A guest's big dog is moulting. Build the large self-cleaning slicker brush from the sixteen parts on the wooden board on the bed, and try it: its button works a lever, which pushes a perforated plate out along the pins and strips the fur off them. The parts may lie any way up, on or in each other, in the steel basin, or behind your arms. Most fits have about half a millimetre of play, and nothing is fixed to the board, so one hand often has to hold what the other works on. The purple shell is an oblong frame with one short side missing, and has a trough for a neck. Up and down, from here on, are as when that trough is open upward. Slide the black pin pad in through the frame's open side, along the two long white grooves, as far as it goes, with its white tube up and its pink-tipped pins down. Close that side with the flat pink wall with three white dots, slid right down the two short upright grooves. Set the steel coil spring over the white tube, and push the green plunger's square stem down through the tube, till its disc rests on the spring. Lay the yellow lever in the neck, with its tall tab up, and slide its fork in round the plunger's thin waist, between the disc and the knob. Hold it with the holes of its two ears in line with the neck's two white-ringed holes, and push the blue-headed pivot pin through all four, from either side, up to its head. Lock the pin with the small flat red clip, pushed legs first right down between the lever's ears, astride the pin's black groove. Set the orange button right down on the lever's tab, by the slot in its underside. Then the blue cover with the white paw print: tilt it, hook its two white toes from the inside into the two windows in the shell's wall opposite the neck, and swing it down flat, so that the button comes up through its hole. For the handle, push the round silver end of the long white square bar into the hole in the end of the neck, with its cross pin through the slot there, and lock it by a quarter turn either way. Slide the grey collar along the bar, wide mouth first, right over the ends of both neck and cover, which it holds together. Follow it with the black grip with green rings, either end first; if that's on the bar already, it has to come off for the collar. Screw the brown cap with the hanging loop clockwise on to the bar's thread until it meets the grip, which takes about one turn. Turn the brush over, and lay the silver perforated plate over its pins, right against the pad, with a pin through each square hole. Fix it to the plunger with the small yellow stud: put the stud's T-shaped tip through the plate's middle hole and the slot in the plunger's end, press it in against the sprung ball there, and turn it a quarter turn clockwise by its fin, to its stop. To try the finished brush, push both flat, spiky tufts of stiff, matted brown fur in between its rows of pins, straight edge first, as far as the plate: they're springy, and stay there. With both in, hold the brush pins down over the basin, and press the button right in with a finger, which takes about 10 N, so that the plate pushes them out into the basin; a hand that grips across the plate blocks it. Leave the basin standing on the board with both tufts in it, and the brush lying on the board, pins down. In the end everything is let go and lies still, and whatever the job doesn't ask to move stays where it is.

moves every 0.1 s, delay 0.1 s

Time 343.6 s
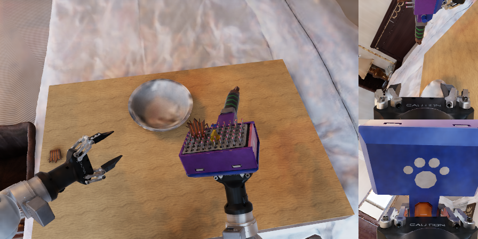C558 R529651339484451586591458493042e603679209 L462662336568525569522583448073e362618211

L494507500499496497500
L494507499498496497500
L495506499498497497500
L497504499
L499503499
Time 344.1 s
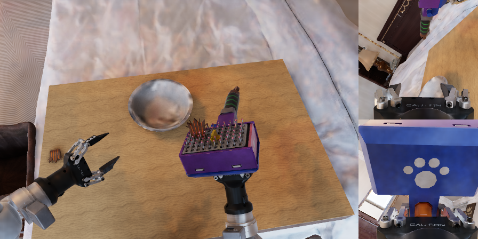C558 R529651339484451586591458493042e603679209 L459664336565523572529581448073e363618209

hold
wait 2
L492508500499494495500
L483514502497488490500
L479522500495486488500
L478521500496486488500
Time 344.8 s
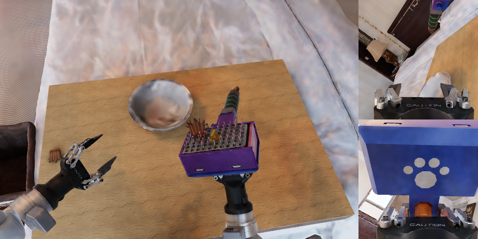C558 R529651339484451586591458493042e603679209 L453668337557517580545575452073e363617210

L479522500495486489500
L480521500495486489500
L480521500495487489500
L480521500494487489500
L480520501494486490500
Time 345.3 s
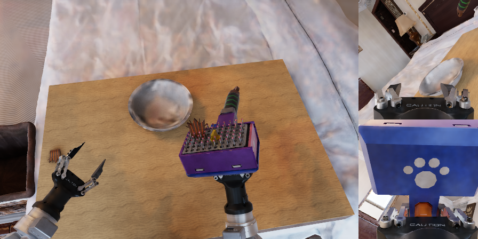C558 R529651339484451586591458493042e603679209 L441678338537515592571559462073e362615217

L481519501495486490500
L482520501494487490500
L481521500493488490500e500477565
L481520500493488491500
L481521501493488492500
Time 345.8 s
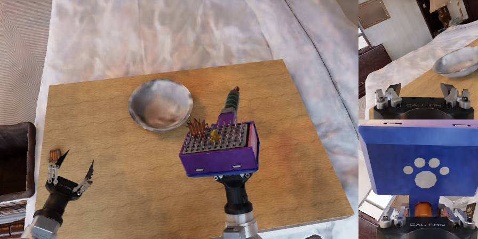C558 R529651339484451586591458493042e603679209 L429687339515520597589540478073e361609238

L480521501493487490500
L480521502492487490500
L479520502492488491500e500502503
L478518503492488491500e499502497
L476519502491487491500
